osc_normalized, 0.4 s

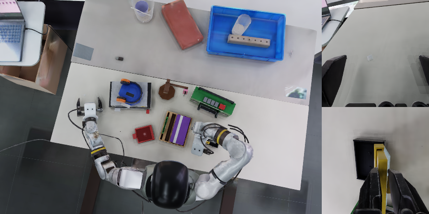R 204 -149 88, -8 -30 -95, 18 93 -31, 10. L 310 410 31, 87 32 -36, 24 -94 -25, 81. Camera 106 41 1333, 16 2 -99, 14 -99 0

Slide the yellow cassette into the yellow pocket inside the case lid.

[0.002, -0.007, 0.000, -0.006, 0.002, -0.001, 0.44, 0.000, 0.000, 0.000, 0.000, 0.000, 0.000, -1.00]
